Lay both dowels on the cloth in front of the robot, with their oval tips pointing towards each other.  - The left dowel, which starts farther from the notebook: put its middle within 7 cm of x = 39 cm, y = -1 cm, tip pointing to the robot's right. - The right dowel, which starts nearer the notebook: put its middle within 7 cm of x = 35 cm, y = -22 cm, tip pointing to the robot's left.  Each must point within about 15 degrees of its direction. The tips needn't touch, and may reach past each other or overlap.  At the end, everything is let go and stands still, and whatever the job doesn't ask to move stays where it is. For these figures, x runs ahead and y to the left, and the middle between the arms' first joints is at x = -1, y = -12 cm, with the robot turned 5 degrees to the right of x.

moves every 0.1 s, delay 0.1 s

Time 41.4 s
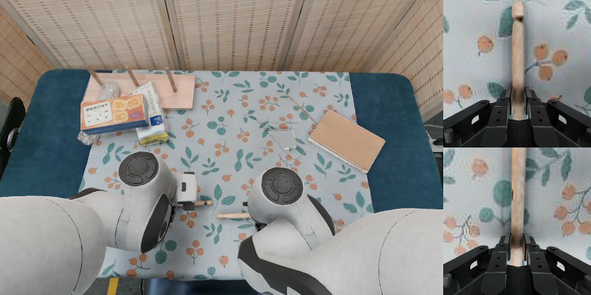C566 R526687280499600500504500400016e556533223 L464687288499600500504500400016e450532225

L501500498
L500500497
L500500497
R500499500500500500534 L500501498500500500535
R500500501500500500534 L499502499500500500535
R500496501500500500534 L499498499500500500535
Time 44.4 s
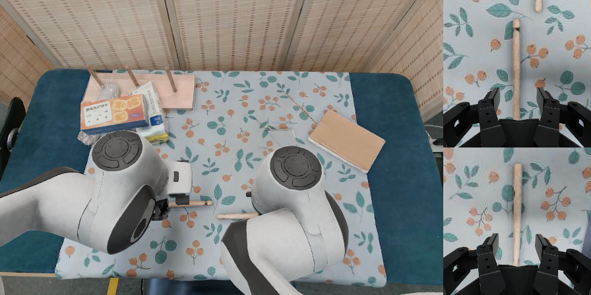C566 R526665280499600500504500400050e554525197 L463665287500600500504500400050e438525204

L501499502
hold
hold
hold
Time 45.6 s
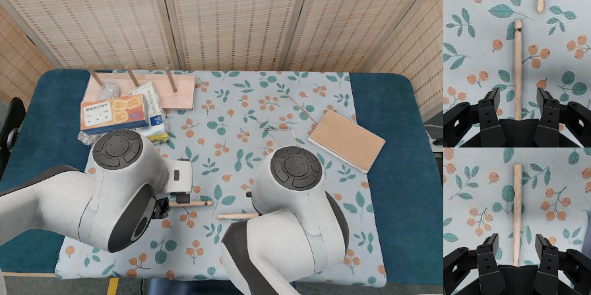C566 R526665280500600500504500400050e554525197 L464665288499600500504500400050e438525204

hold
hold
hold
hold
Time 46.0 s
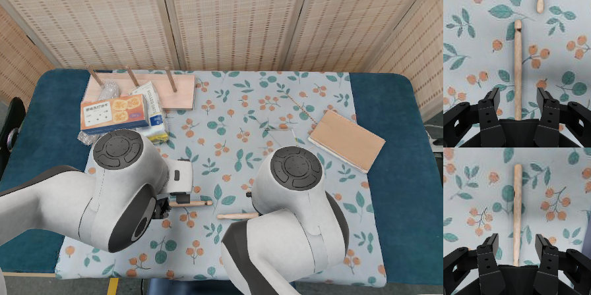C566 R526665280500600500504500400050e554525197 L464665288499600500504500400050e438525204

done
